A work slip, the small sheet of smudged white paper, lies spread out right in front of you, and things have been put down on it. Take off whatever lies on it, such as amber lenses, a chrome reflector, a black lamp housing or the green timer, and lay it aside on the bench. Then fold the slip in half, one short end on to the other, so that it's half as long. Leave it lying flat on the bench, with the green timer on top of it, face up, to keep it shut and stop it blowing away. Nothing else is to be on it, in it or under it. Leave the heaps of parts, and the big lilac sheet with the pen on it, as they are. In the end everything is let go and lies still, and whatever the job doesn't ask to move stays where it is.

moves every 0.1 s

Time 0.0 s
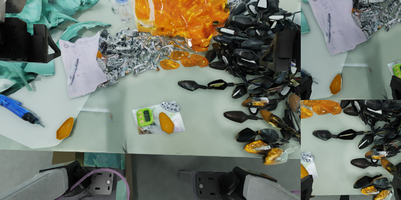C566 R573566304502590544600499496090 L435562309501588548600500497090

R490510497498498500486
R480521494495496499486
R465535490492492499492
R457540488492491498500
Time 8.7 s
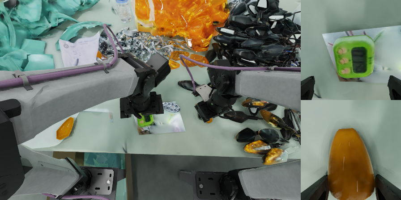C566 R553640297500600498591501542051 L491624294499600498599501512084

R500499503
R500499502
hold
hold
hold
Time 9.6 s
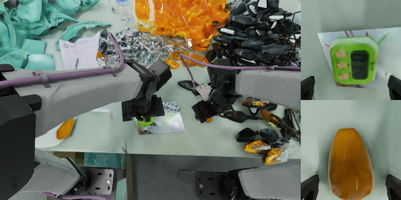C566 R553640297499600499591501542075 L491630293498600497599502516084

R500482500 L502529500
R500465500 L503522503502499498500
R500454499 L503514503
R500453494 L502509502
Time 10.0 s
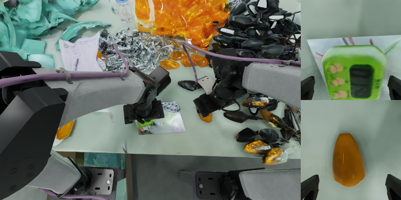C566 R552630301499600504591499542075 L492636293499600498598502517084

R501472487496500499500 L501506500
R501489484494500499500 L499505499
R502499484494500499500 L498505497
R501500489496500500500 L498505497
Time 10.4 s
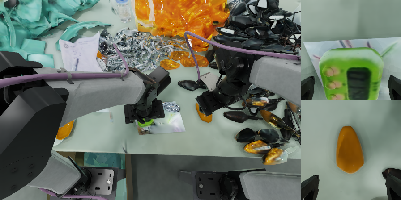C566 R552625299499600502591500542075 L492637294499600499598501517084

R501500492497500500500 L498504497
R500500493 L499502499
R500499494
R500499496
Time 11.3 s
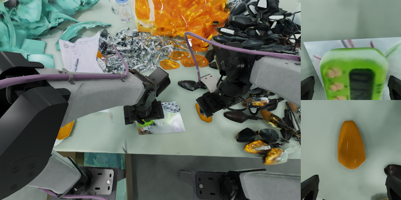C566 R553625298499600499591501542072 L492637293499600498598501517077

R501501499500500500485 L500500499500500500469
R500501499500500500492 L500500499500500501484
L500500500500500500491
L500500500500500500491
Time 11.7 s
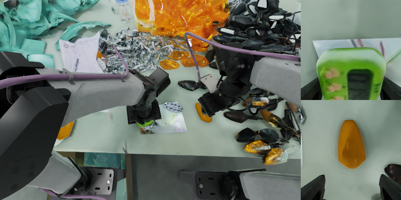C566 R553625297499600499591501542061 L492637293499600498599501517064

L500500500500500500491
R491500503500493500500 L500485500
R481500505500486500500 L500471500
R465501508500474500500 L483461502500498500490
R455501512500466500500 L469453507502497499490
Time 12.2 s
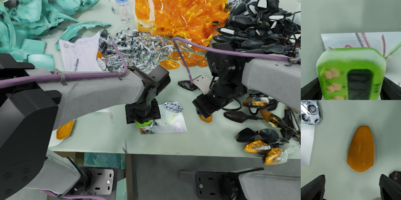C566 R546625298500600499583501556061 L490633293498600497598502518064

R450502516500462500500 L447462509502497499490
R449502516500460500500 L432477508501498500490
R450502516500461500500 L423491504499500501490
R452502514500461500500 L423495502
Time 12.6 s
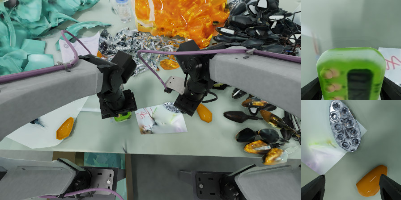C566 R529625302500600500553501585061 L468627296499600497596502527064

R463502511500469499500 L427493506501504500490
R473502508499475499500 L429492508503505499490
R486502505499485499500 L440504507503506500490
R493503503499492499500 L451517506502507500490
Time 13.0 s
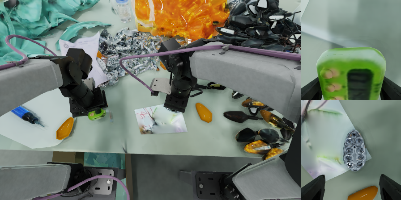C566 R521625304499600500531500595061 L445628297500600496595501532058

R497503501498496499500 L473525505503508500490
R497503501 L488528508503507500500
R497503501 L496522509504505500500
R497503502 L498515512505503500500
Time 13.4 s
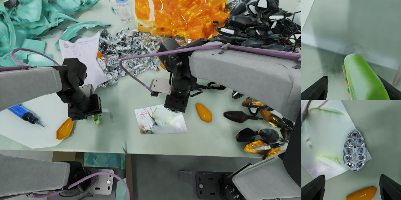C566 R521625304500600500529500596061 L441636296500600494596501527053

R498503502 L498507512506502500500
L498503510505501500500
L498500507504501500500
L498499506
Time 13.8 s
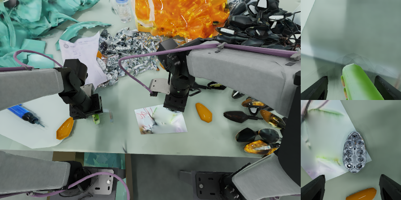C566 R520626304500600499529501596061 L441638298500600497596501526053

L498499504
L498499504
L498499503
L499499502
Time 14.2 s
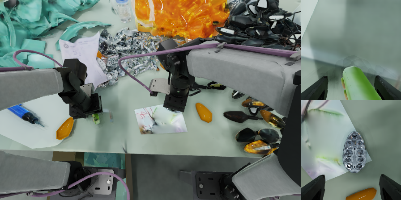C566 R520626304500600499529501596061 L441638298500600498597500526053

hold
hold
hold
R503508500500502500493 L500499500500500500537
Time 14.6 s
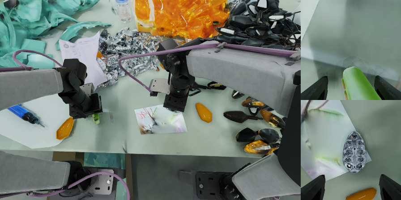C566 R520626304500600499529501596060 L441638298500600498597500526062

R506517501500504500493 L501499501500500500537
R507527501500505500500 L503499501500500500519
R507535500500505500500 L506499502
R506532501501504500500 L509499503
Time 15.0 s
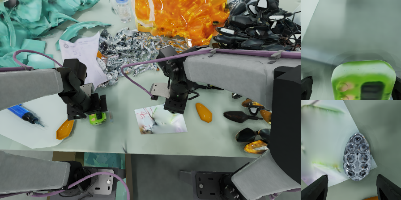C566 R521633303501600497529503596055 L441638298500600498597500525089

R504526504502504501500 L511499504
R502519506503504501500 L512499504
R502516505503504501500 L512499505
R503512503502504501500 L512499506
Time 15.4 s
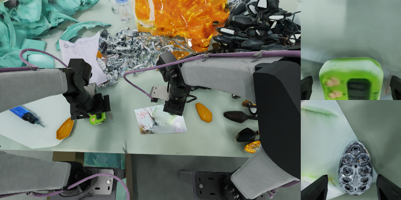C566 R521639304501600498529501596055 L444638299500600498597500524089

R504509501501503501500 L512499507
R504506501501503501500 L511499507
R505505500500503500500 L509500506
R506505498500503500500 L507500505
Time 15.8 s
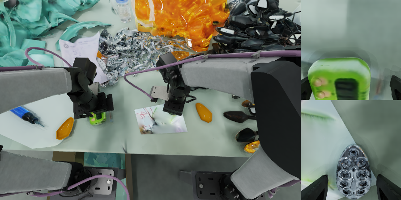C566 R521639304500600499529500596055 L447638299500600499597500524089

R506505498500503500500 L504500504
R505504498500503500500 L503500504
R502502499 L503499505
R502502499 L503499505
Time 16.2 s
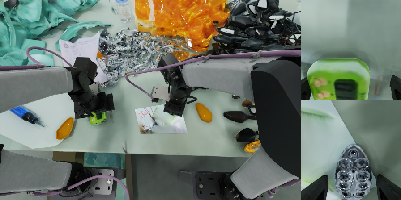C566 R522640304500600499531501595055 L447638300500600499597500525089

R502502498 L503500503
R502502498
R502502498
R502501498
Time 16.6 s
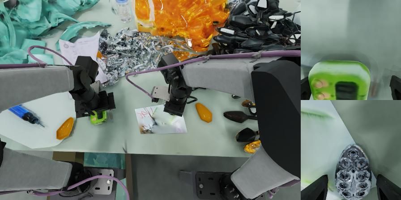C566 R522640304499600499532501595055 L448638301500600499597500526089

R502502498
R502502498
R502502498
R502501498
R502501498
R502501498499500499476 L495490499500500500495
R501500499499500499476 L491481498500500500495
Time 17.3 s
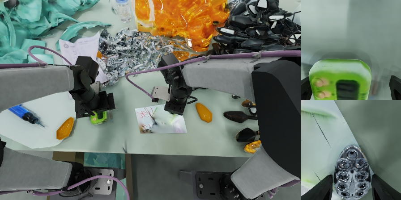C566 R522640304499600498532502595042 L447637300500600497597501526086

R501500500500500499487 L485468495
R501500501500500499491 L480458493
R501500502501500499491 L479461490
R501500502501500499491 L482471488
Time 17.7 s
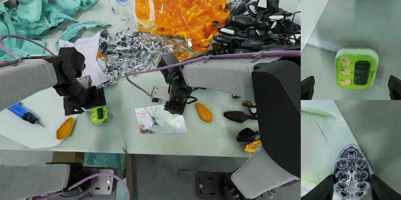C566 R522640304499600498532502595041 L442627300500600500596500528085

L489485488499503500500
L494492491499503500500
L497494496
L498494499
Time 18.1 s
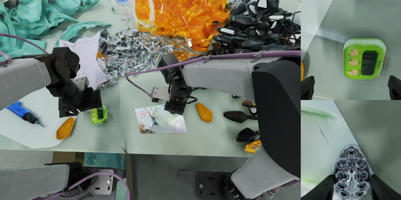C566 R522640304499600498532502595041 L441625297500600496596501527085

L498494501
L497494501
L498495501
L498498501
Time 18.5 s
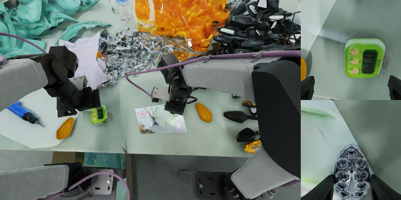C566 R522640304499600499532501595041 L440624297500600499597500526085

hold
hold
hold
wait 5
R499485500500501500490
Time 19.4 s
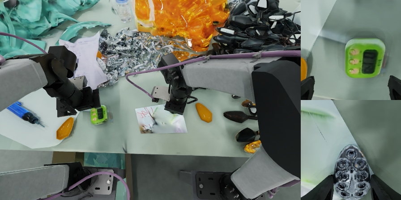C566 R522640304500600499532501595041 L440623297500600499597500526085

R499470500500502500490
R488461514500507500490
R474454528500512503490
R460464543500515504490
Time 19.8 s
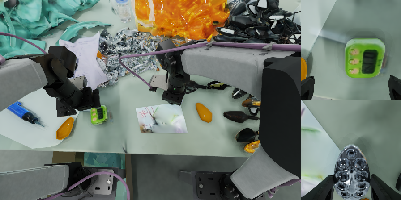C566 R518630314501600504540496592041 L440623297500600499597500526085

R455484543496516503490
R459509532492516501490
R464521523492516501490
R477524508493513502490
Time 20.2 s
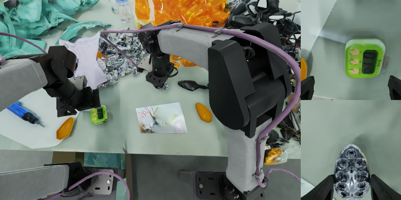C566 R507634329502600502553497585041 L440623297500600499597500526085

R486522498495510502490
R491515493497505503490
R490512495499503504490
R490508495499501504490
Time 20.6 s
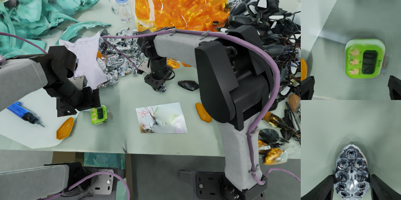C566 R506639329503600500559498581041 L440624297500600499597500526085

R490505495498500504490
R490502495498499504490
R490500494498499504490
R490500494498499504490
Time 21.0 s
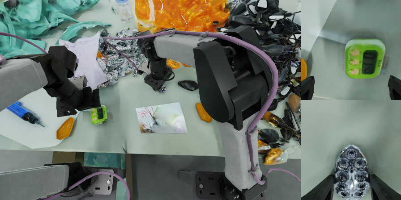C566 R506640329503600501560497580041 L440624297500600499597500526085

R491500494498499503490
R492500494498499503490
R494500495498499503490
R496500496498500502490
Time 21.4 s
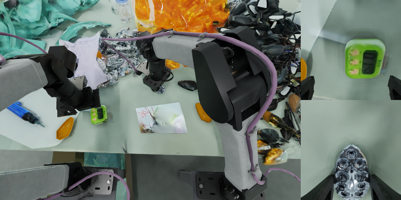C566 R505640329502600500559499581041 L440624297500600499597500526085

R498499498
R499499498
hold
hold
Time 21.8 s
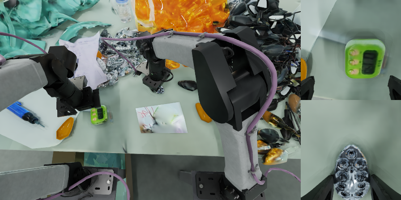C566 R504640328500600499559500581041 L440624297500600499597500526085

hold
hold
hold
hold
hold
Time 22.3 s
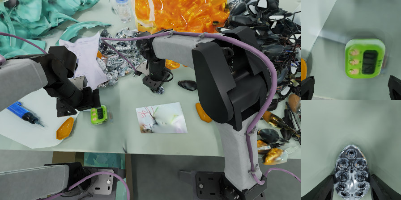C566 R504640328501600499559501581041 L440624297500600499597500526085

R500500501500500500521
R500499501500500500521
R500500501500500500514
hold
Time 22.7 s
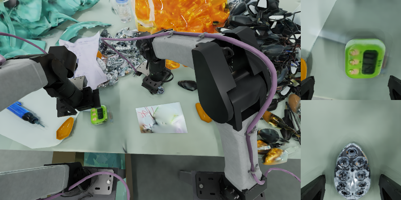C566 R504640327501600498559501581060 L440624297500600499597500526085

R499500502
R499499502
R499483502501502500500
R499466502501504500500
R493456487501517500500
R487450470501528500500
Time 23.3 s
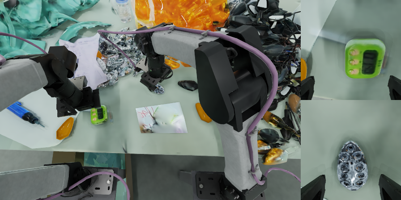C566 R503634327501600498566501576060 L440624297500600499597500526085

R477459446501536500500
R471471431501539500500
R470486426501541500500
R470493430501543501500
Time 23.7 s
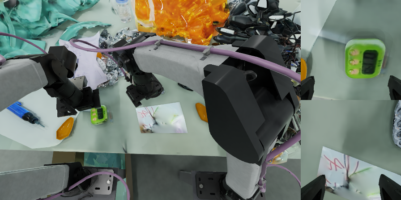C566 R493627304503600497585499552060 L440624297500600499597500526085

R476494450503539502500
R480491466505533503500
R488490486505523504500
R495491498504516504500
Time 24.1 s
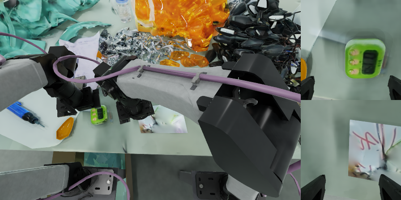C566 R486628291503600496596498528060 L440624297500600499597500526085

R499491504504509503500
R501491504504505503500
R501491504504503503500
R501491504503502503500
